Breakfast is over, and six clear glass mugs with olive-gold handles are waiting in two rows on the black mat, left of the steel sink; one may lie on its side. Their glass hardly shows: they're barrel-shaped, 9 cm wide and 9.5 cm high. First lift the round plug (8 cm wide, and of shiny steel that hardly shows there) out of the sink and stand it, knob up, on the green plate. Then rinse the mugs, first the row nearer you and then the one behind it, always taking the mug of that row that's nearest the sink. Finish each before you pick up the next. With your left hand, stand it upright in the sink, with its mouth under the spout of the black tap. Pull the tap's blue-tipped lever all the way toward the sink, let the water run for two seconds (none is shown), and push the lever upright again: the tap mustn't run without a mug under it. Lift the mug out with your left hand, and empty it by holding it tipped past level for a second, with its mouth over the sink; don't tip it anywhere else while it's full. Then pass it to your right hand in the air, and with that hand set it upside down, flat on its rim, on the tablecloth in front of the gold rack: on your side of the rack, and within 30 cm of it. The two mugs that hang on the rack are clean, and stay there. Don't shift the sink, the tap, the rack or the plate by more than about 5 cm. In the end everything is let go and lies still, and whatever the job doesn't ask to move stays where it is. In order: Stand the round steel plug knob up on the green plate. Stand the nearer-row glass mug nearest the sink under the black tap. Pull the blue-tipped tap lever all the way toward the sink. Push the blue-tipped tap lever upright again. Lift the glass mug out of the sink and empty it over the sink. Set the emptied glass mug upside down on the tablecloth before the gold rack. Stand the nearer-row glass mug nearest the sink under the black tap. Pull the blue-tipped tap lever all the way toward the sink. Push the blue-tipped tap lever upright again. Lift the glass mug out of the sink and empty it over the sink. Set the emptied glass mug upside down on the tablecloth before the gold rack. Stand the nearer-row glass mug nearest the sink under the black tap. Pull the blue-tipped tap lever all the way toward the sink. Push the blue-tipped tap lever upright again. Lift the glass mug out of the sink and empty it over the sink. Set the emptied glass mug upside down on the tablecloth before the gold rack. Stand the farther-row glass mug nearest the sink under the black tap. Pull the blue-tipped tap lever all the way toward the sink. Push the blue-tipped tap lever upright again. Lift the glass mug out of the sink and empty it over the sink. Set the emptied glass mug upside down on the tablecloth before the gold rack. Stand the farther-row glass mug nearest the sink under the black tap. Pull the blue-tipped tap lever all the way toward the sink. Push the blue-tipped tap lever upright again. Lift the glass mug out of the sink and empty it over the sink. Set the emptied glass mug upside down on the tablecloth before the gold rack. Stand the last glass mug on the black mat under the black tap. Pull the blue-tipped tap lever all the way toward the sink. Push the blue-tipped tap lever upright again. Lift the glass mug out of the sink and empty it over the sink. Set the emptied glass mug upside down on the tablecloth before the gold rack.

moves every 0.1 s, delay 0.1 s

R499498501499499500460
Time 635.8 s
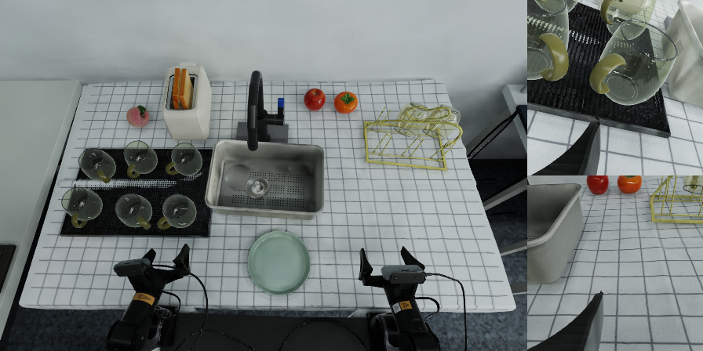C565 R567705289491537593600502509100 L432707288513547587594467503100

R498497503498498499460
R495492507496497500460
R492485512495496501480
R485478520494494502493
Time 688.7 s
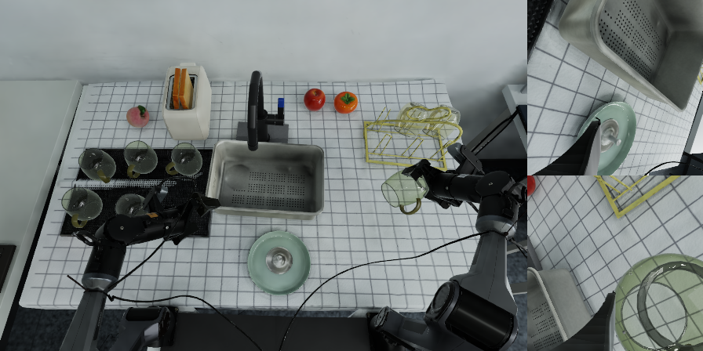C565 R592691331474583549576549457083 L456682306559572537563430534100

R541503518511489488490 L455519495505502520500
R537501517510492489490 L461518495504502517500
R539503518510492488490 L459518495504502518500
R541505519511490487490 L456519495504502520500
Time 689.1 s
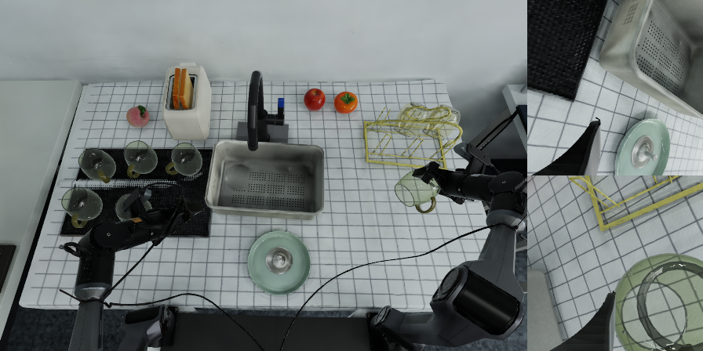C565 R601695333475583550586543472083 L445684305547577543574439527100

R536502517510492489490 L463517496503502517500
R538504518511492488490 L461518496503502518500
R541506519511491487490 L457518497504502519500
R535503517510493489490 L464517498503502517500
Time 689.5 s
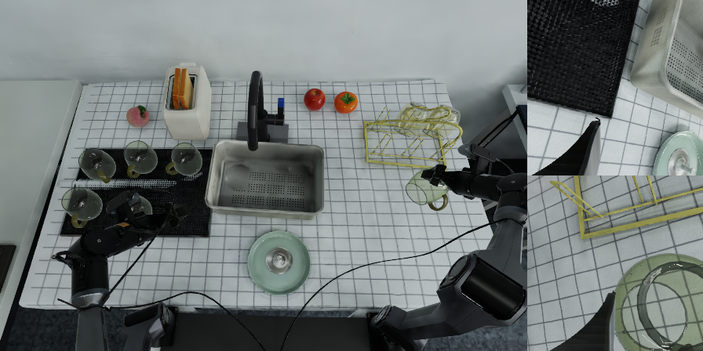C565 R611700336477582553593534487083 L434686304535580549584450522100

R537506517510492488490 L461517499504501518500
R538509518511490486490 L456518500505501520500
R533505516510492488490 L462517500503501517500
R533509516510492487490 L460518501504501518500
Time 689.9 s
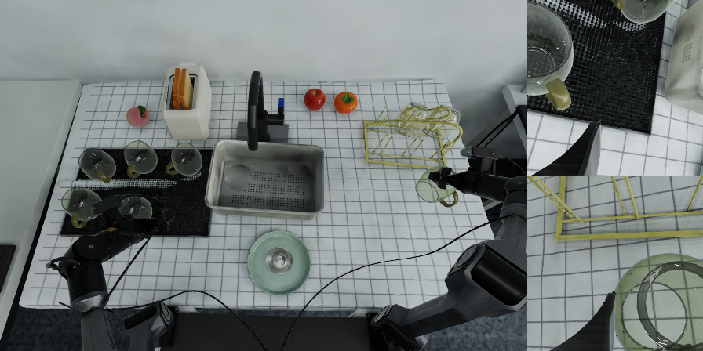C565 R619706340479581555597524503083 L424689305522580555591463517100

R533511516511491487490 L458519502504501519500
R528508514510493489490 L464518502503501516500
R525508512509495490490 L468518503503501515500
R522506511507496491490 L470519504502500514500
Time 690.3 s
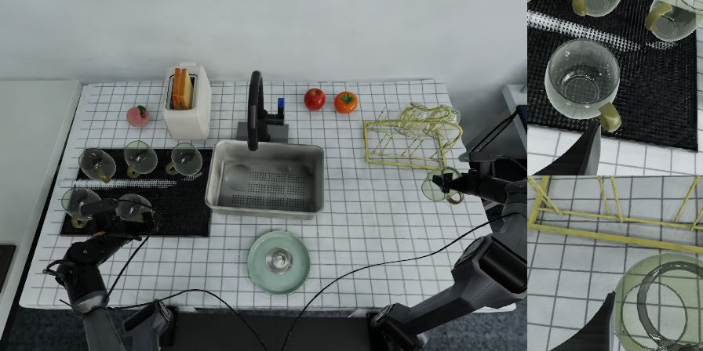C565 R626713343480579558598513517083 L414691306508578562597479514100

R520506511507497492490 L471520503501500513500
R518503508506499493490 L476518502500500510500
R517500507505500494490 L479519501499499508500
R515501505504501496490 L482519500498499507500
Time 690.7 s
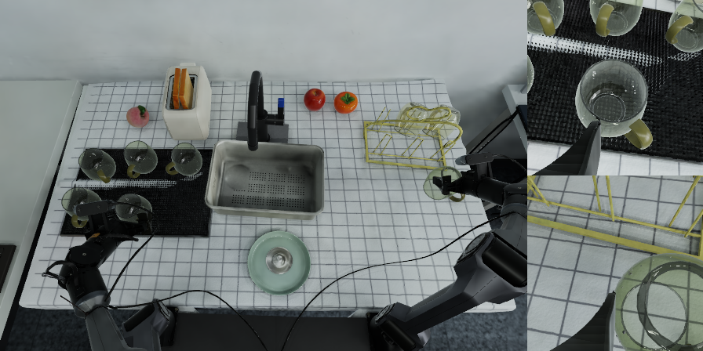C565 R628717345481578560597505524083 L407693308499575567599491512100

R514502504503502497490 L483519499498499506500
R513504503503502498490 L484519498497499505500
R513506502502502498490 L485519498497499505500
R512505501502503498490 L488517498497499504500
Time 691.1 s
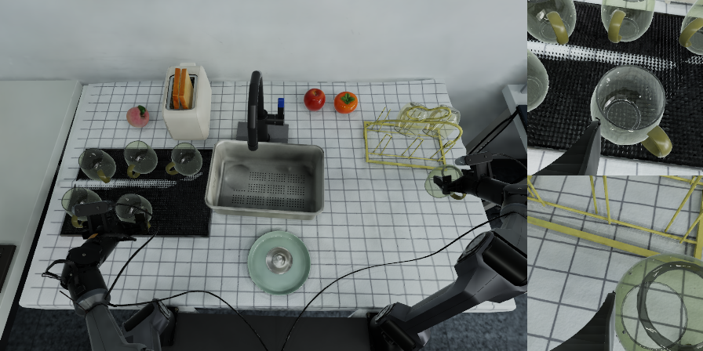C565 R629718346482576562597502526083 L404695309495573568599497511100

R512507500501503499490 L488517497497499504500
R511508499500503499490 L488518497496499503500
R510508498500503500490 L490518497496499502500
R510508498500503500490 L492517496496498502500
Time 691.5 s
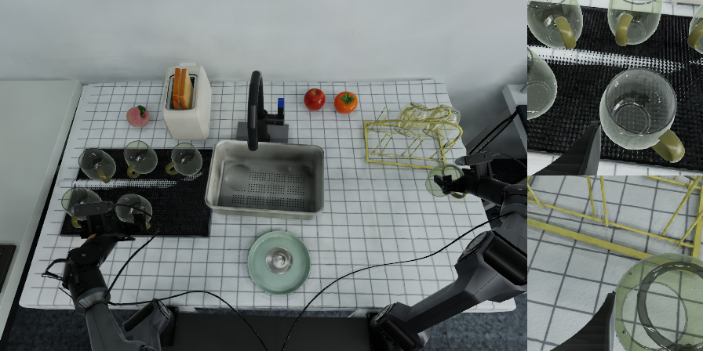C565 R630718347482576563596500527083 L402696309492572569599500511100

R510507498499503500490 L493516496496498501500
R510507498499503500490 L493515495495498500500
R509507498499504500490 L495514495495499500500
R509507497499503499490 L495514496496499500500
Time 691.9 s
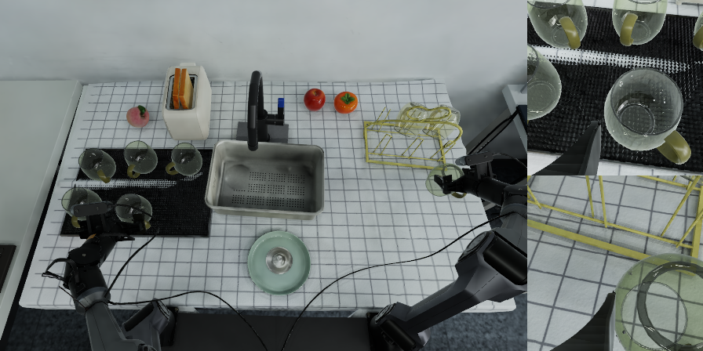C565 R630718347482575564596500526083 L401697309491572569599501512100

R507507497499503499490 L496512496496500501500
R505506497 L497508497
R503506498 L498504498
R502506497 L499502499
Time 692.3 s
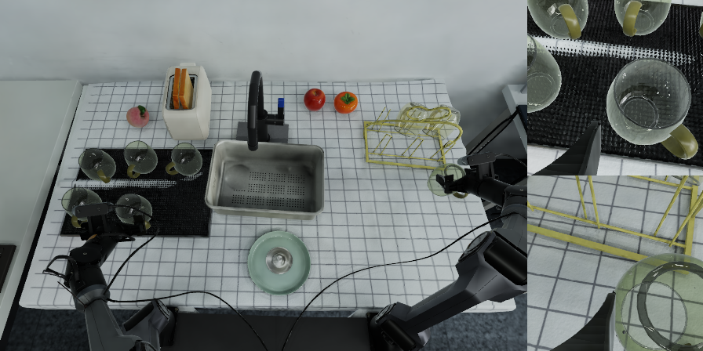C565 R632718347484575564597500524083 L400700309491574567599501513100

R502505497
R501505498
R501505498
R501505498
R500505498
R500505498
R501504498
R500505498
R500504498
R500504498
R500504498
R500504498
R500504498
R500504498499499500518
R500504498499499500518
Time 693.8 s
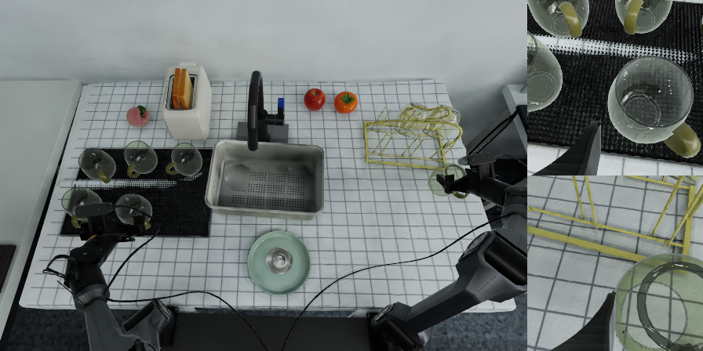C565 R632718347485575564597500523084 L400700309490574567599502512100

R500504498499499500514
R497492502
R496484506503500501500
R496484506503500501500
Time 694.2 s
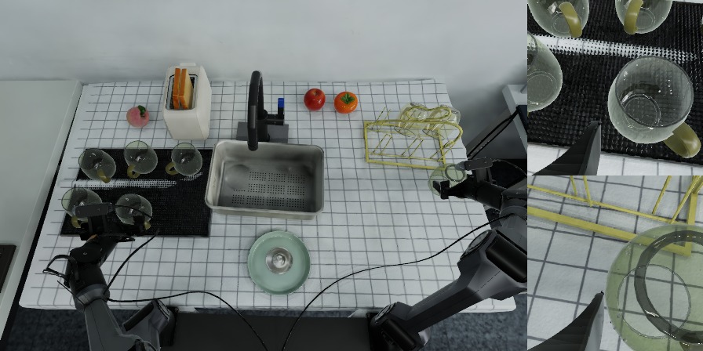C565 R633724345485578561597500523099 L400700309490574567599502512100

R496485506503500501500
R496487504 L499503504
R497490502 L499507507501499500500
R498487499 L497515516501498500500
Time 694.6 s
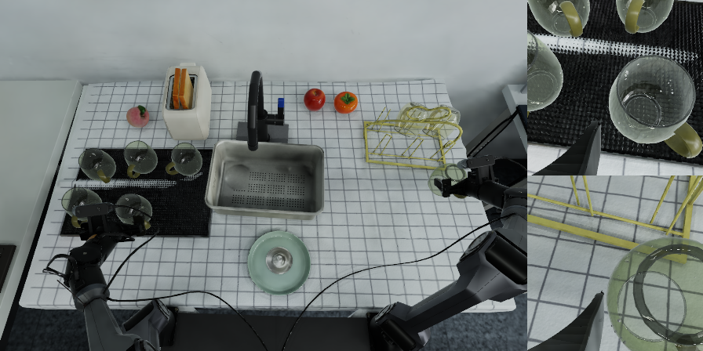C565 R633720345486577563597499523099 L400701309490574566599502513100

R499483497 L498521524502497499500
R499473494 L497524527502496499500
R500466491499501502500 L496524526501496500500
R497462489498504504500 L496520522
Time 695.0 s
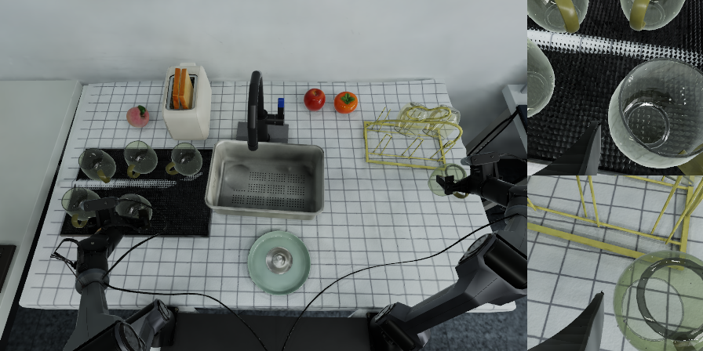C565 R632714345484576564597500523099 L399709316489575565599501515100

R494460487497506507500 L497517518
R495473490497505505500 L499509511
R490476492496507507500 L500505508
R485476493495509510500 L501503507
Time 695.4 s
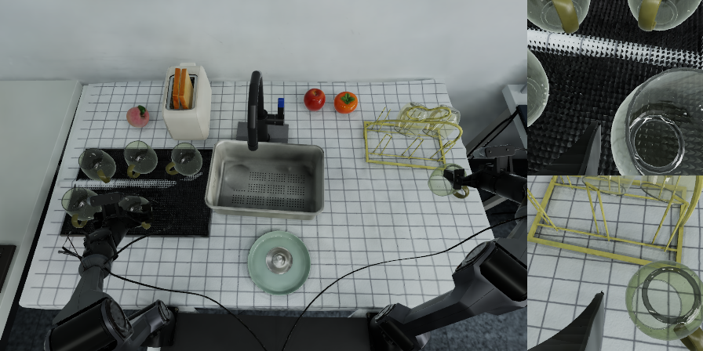C565 R630701342483576563598507518099 L397715321487575565598502517100

R475475495494511514500 L502502505
R468476498494512515500 L502500504
R462483502493512516500 L502498503501500499460
R460488504493512516500 L502498503501501499460
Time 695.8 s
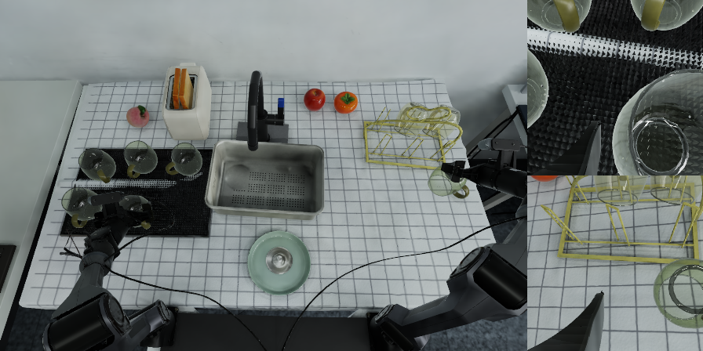C565 R622693342480576562597522505099 L397716322487575565598502518094

R459493505493511517500 L502498503501500499460
R457496505492511517500 L502498502501501499460
R470500502494507512500 L502498502501500499460
R469502502493507512460 L502497503
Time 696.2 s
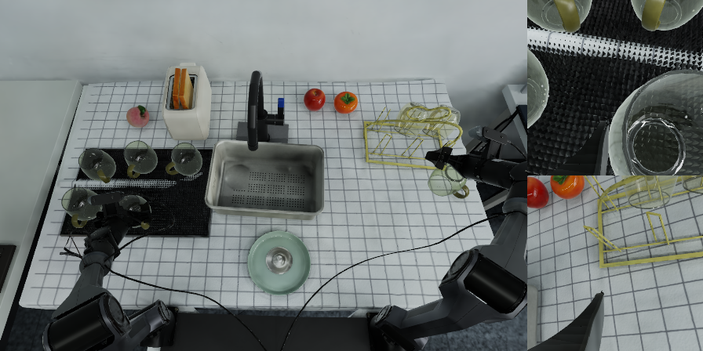C565 R609688345473575561592539492099 L397716322486575565598502518089

R466502503493508512460 L502495503
R472502502494507510460 L501495503
R469501503494507511473 L502491503
R466501504493508513486 L502486504502501500490
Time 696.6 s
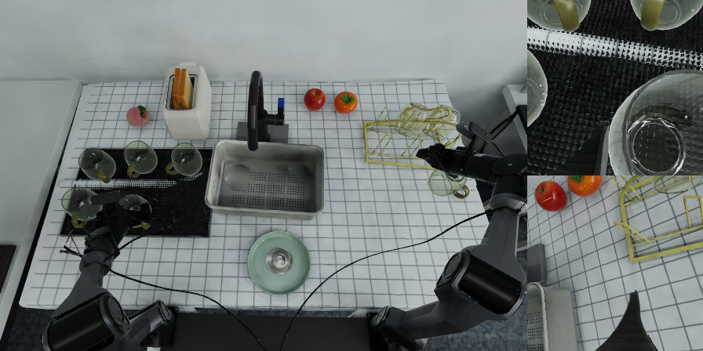C565 R599687347468575558585550483047 L397716322487575564598502518089

R473501503494507511500 L502486504
R469499504494507512500 L506478506504502501490
R464498504494508513500 L509469509506503501490
R471499503495506511500 L507470509506502501490
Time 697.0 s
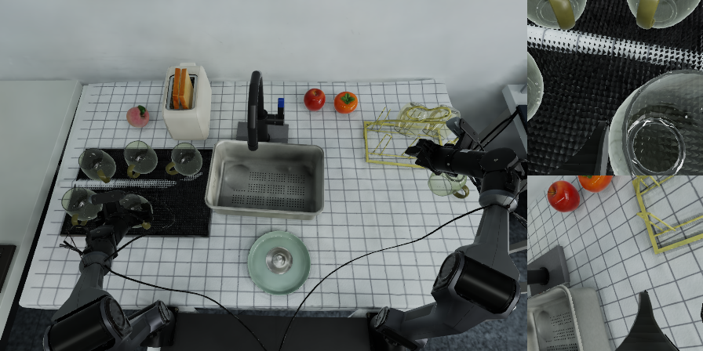C565 R589686348463574557576559473038 L399715322488576564599501517089

R469497504494507513500 L513466510507503500490
R467495506493508514500 L518462511508503500490
R474496505495507511500 L515467510507502500490
R472493505495506511500 L518466511507503500490
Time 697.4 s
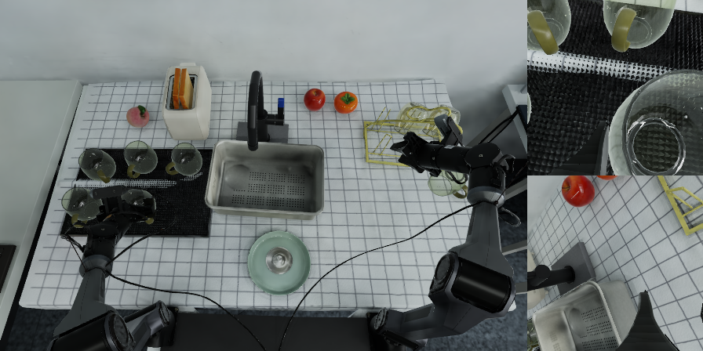C565 R578685350457572555565567464038 L404707324492574567599498513089

R470491506495506512500 L522464512507503501490
R475492506496506511500 L519466512507502501490
R472491506495506512500 L521465512508502500490
R470490507494507513500 L525464514509503499490
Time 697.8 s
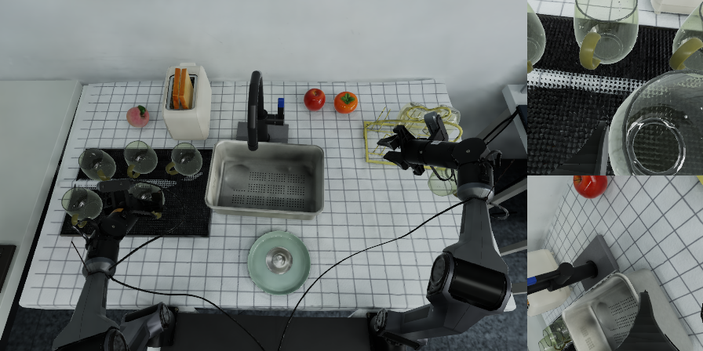C565 R570682352452569554553572456038 L412701326497572569600497508089

R475491507495506511500 L522466513509502500490
R473492508494506512500 L524466514510502499490
R471492509494506513500 L527464515511503499490
R476495508494505511500 L522466515511502500490
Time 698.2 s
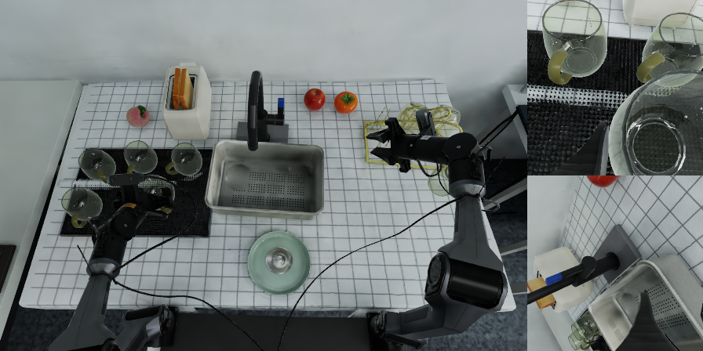C565 R561678354447565554540576449038 L421696328502571571600494503089

R475497509493505512500 L524464517512502499490
R473497511492506514500 L527463519513503499490
R478498510493506512500 L523465518513503499490
R476498511493506512500 L526468519513503498490
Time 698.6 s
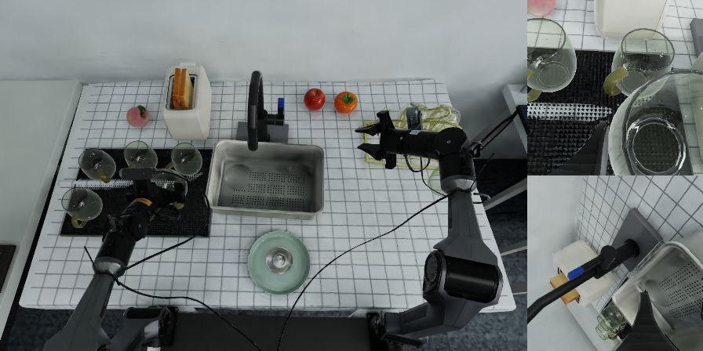C565 R552675356441561553527577442038 L430691330506568573600492498089

R475498513492506513500 L531470520512504497490
R480499513494506511500 L528472518511504497490
R479500514493506512500 L531473519511505497490
R478500515493506513500 L536475519512506497490
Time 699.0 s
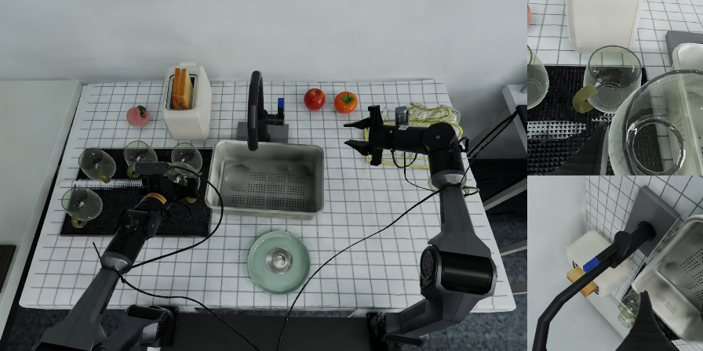C565 R545673358436556552513575435038 L440689333511565575599491493089

R481500514493506511500 L532476518511505497490
R481501515493506512500 L534479517510506496490
R480501517492506513500 L539482517509508496490
R482502516493505511500 L537483516509508496490
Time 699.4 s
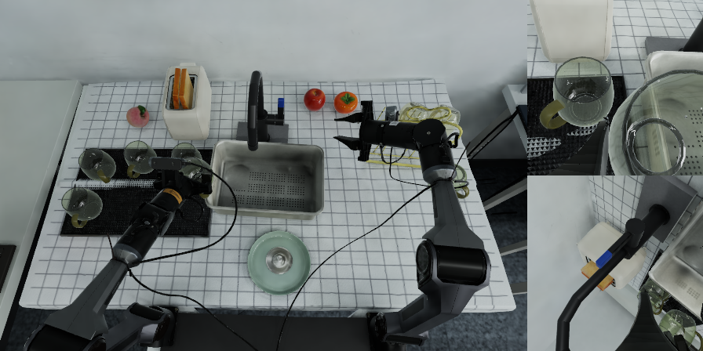C565 R538672362431551551500571430038 L449689336516563576599490487089

R482503516493505511500 L538488515507508497490
R482503517493506512500 L540493515506508497490
R483503517493506512500 L541496515505508497490
R484503518493506512500 L540503513503508498490
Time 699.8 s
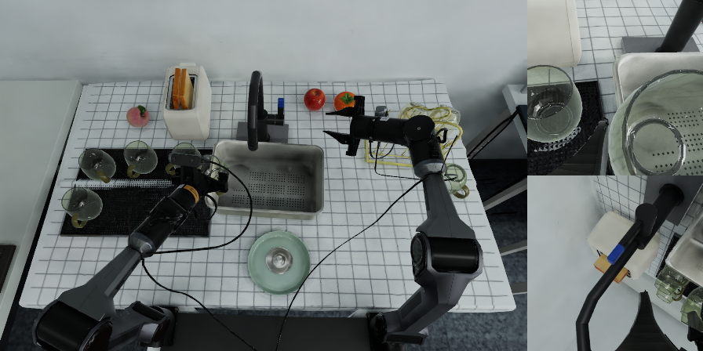C565 R532671366427546551488565425038 L460691339522562575597490480089

R484504518493505511500 L538512511500508500490
R484504518492505511500 L538513511499509500490
R488505514494504508500 L530502509502507499490
R489505514494504509500 L529502509502506500490
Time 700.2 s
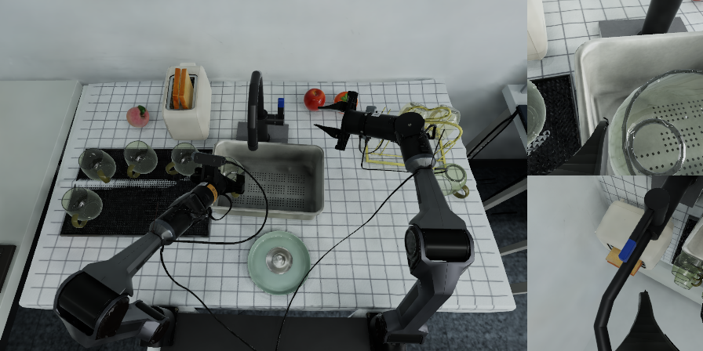C565 R527671370424540551477557421038 L470700341524568570596492474089

R488506516494505510500 L531506510501506501490
R486506518493505511500 L534512511499506502490
R490506515494504508500 L525507508500504501490
R491506514494504508500 L520506507501503502490
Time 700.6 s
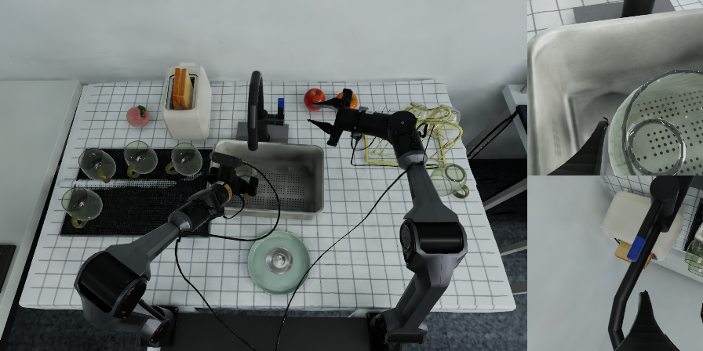C565 R523672374422535552469550419038 L479708342525571565595495469089

R491506514495504508500 L518504507501502502490
R491506514495504508500 L518504507501502502490
R492507513495503507500 L517502507501502502490
R494506511496503505500 L514498506502502501490
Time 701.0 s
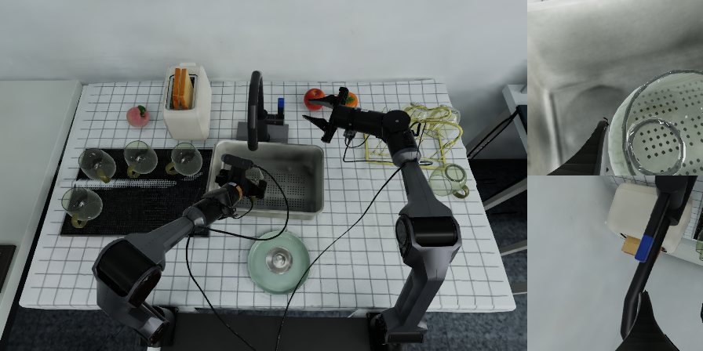C565 R521672377420530552463544418038 L483715343523575562594499467089

R495506510496503504500 L511495506503502500490
R495506509497503504500 L510494506503502499490
R495506509497503504500 L509493506503501499490
R496507509497502504500 L509495505
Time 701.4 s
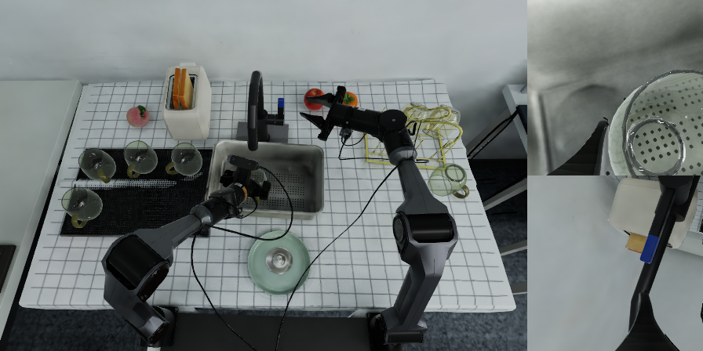C565 R519672379420528553460540418038 L486718343522576562594501466089

R496507509497502504500 L509498504502501500490
R497506508497502503500 L507498503
R497506508497502503500 L505499502
R496506508497502503500 L503501501
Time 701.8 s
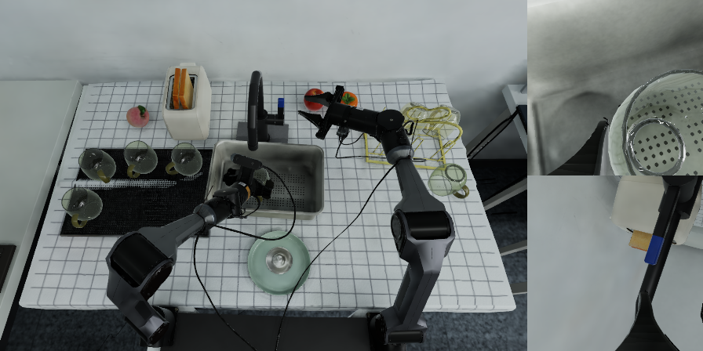C565 R518673381419526553458537417038 L487718344522575562594502465089

R497507507497502502500 L503501501
R498507505498502501500 L503500500
R499506504 L503500500
R499506504 L502501500
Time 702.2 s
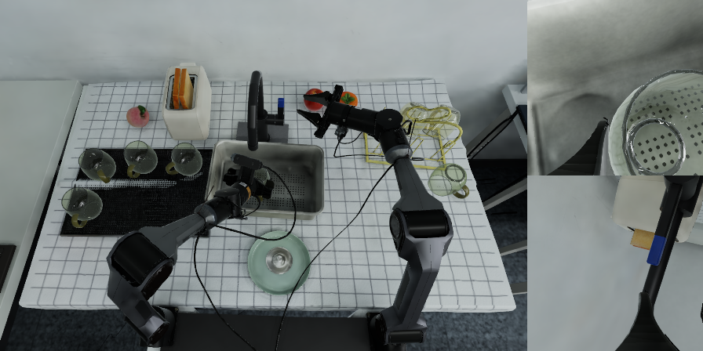C565 R518673382419525553456535417038 L488718344522574563594502465089

R499506504 L502501500
R500506504 L503500500
R500506503 L502500500
R500505502 L502500500
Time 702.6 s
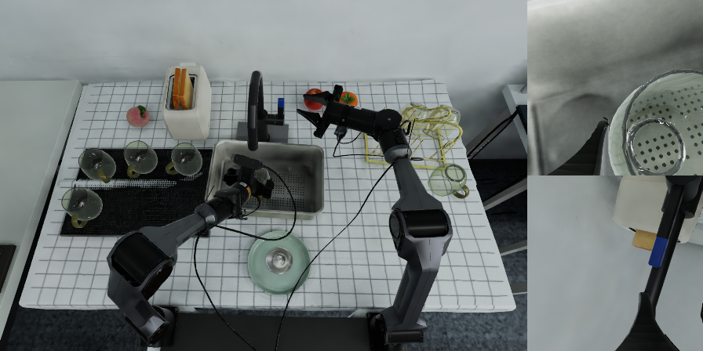C565 R518674382420525554456535417038 L488718345522574563594502465089

R500503501
hold
hold
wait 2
L501500499500500500514
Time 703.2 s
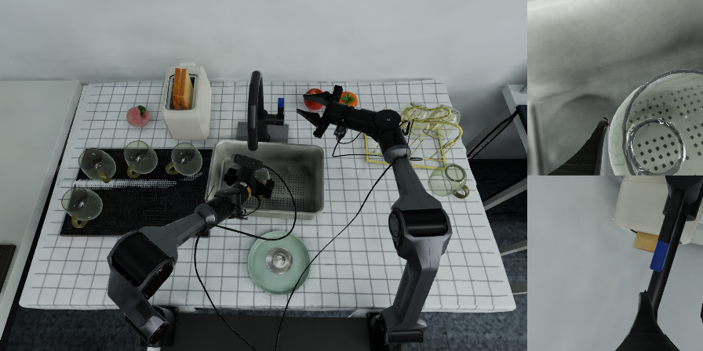C565 R518674383420525554455534418038 L488718345522574563594502465089

L501500499500500500512
R496504502 L500496496500500500510
R492507505 L496490494
R482513511 L491479488
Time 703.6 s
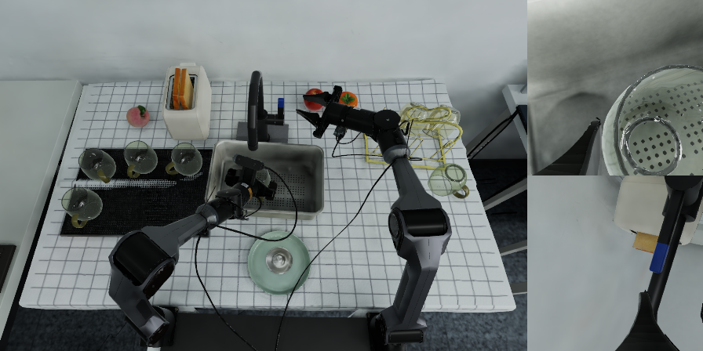C565 R517675383420526554455534417038 L489718344523575562594501465099

R474516516 L488470482
R471513518 L487471482
R470510518 L488478485
R473505512 L489488490
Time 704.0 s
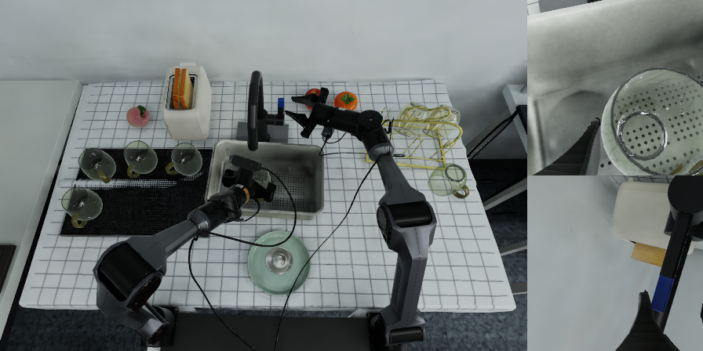C565 R509682388420526554455533417038 L488711340524574563593500464099

R476504506503500498500 L491494494
R482505495508498494500 L492497496
R487505487513496490500 L492497497
R492507480517494486500 L492497498
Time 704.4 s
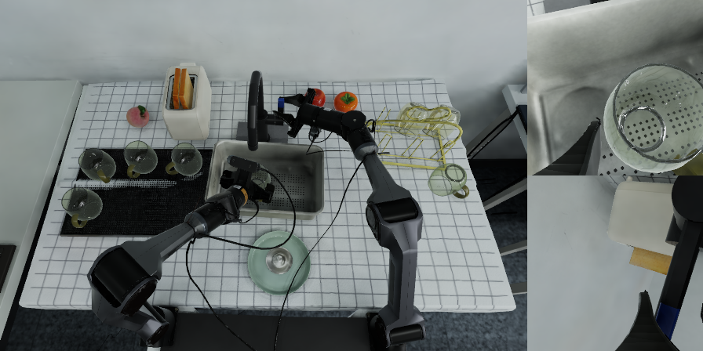C565 R502686390421527554456536418038 L487709338524574563593500464099

R492505474519491485500 L493496498
R490508471520489484500 L494497498
R489512470520487483500 L496499499
R490514472519487484500 L498500500
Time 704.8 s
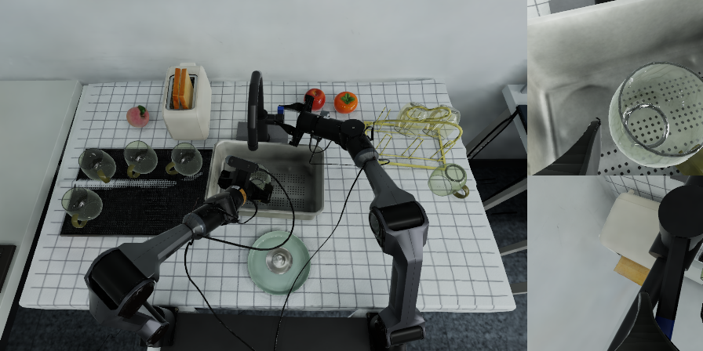C565 R502689384422530555468557424038 L486708338522574563594501465099

R491513475517488486500
R493509480515490488500
R494507484513491490500
R494506486511492492500
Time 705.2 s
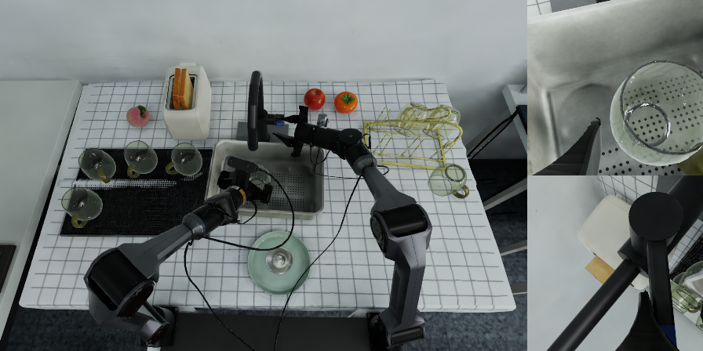C565 R501694378422534553485572432038 L485708338522574563594502465099

R494505487510492493500
R494505487509492493500
R495504488507493494500
R495505488507493494500
